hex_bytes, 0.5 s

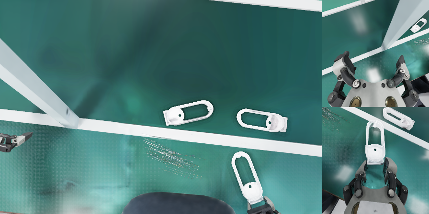R 306 1274 -7, -19 54 82, 94 -14 31, 47. L -413 1061 213, 38 61 70, 88 -1 -47, 121. Camera 1312, 0 97 23, 100 0 0

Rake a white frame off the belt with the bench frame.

7747EA84C800800800F5E800800800800800800000
